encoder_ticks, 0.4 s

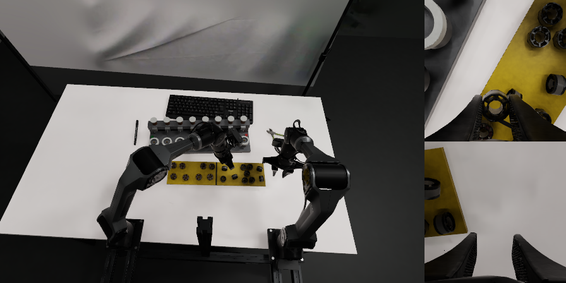R joints 2 104 -59 1 63 6, 267 -291 74, -19 2 -98, -12 -99 0, 33. L joints -48 126 -97 -7 55 14, 321 -64 76, 11 -21 -97, -85 -52 2, 24. Camera -131 -20 983, 50 1 -86, 6 -100 2
2068,3235,1373,2060,2763,2118,33,1506,3485,946,1973,2668,2210,24

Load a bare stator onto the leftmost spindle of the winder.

2068,3235,1373,2060,2763,2118,32,1586,3370,1089,1989,2630,2158,12
